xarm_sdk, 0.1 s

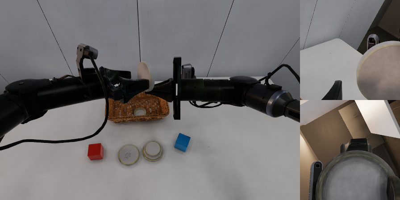R 310 0 365, 17 98 -12, -48 -3 -88, 2. L 314 41 402, 40 -89 -20, -78 -45 43, 98. Camera 5 16 688, 64 -3 -77, -5 -100 0
right.set_servo_cartesian([310.3, 0.4, 364.6, -97.8, 27.9, -13.4])
right.set_gripper_position(15)
left.set_servo_cartesian([313.5, 41.3, 402.0, 114.6, -61.6, 2.4])
left.set_gripper_position(838)

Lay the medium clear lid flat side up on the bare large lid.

right.set_servo_cartesian([310.5, 0.2, 364.5, -98.0, 27.9, -13.4])
right.set_gripper_position(0)
left.set_servo_cartesian([315.1, 31.8, 402.7, 113.3, -62.2, 2.9])
left.set_gripper_position(847)
